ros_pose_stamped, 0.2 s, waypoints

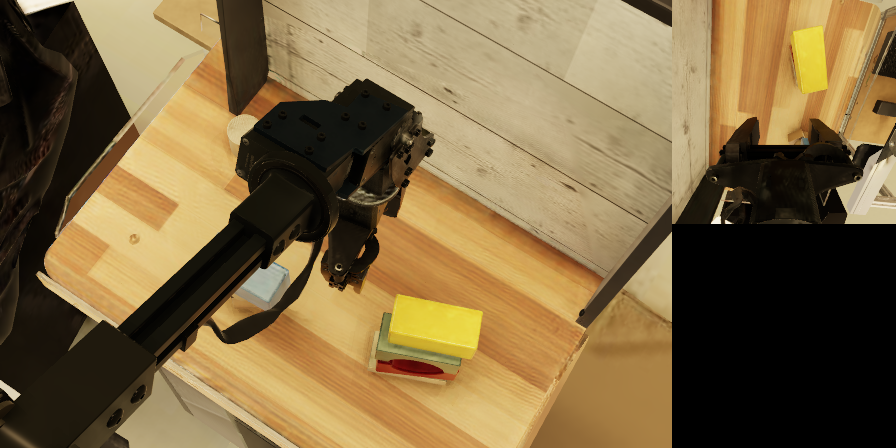R 293 -9 126, -5 -3 -100, -98 -18 5, 52. Camera 84 -123 771, 30 20 -93, 55 -84 0
pose: {position: {x: 0.2932, y: -0.0094, z: 0.1262}, orientation: {x: 0.768, y: -0.639, z: -0.009, w: 0.027}}
gripper: {position: 0.0516}

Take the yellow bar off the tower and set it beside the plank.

pose: {position: {x: 0.2814, y: -0.0568, z: 0.1389}, orientation: {x: 0.809, y: -0.588, z: -0.002, w: 0.006}}
